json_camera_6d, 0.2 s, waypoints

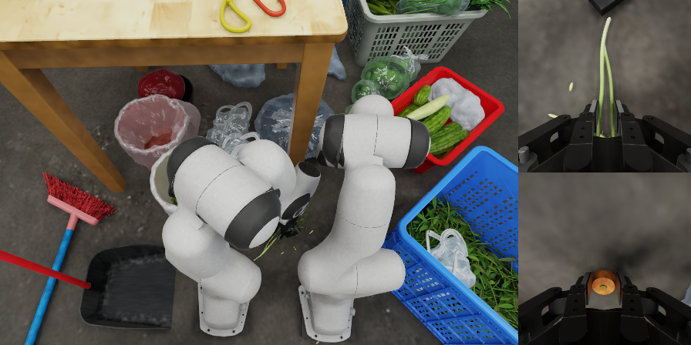R 382 -77 1319, 17 24 96, -91 -33 25, 28. L 67 214 1133, -23 69 69, -75 -58 32, 19. Camera 1146, 0 -48 -88
{"right": {"position": [0.382, -0.077, 1.319], "rotation": [-0.377, 0.912, -0.162, -0.910, -0.333, 0.247], "gripper": 0.028}, "left": {"position": [0.067, 0.214, 1.133], "rotation": [-0.614, 0.447, -0.651, -0.754, -0.575, 0.317], "gripper": 0.019}}

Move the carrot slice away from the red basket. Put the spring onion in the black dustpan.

{"right": {"position": [0.382, -0.074, 1.319], "rotation": [-0.376, 0.911, -0.170, -0.911, -0.330, 0.248], "gripper": 0.001}, "left": {"position": [0.065, 0.213, 1.127], "rotation": [-0.619, 0.441, -0.650, -0.750, -0.578, 0.322], "gripper": 0.019}}
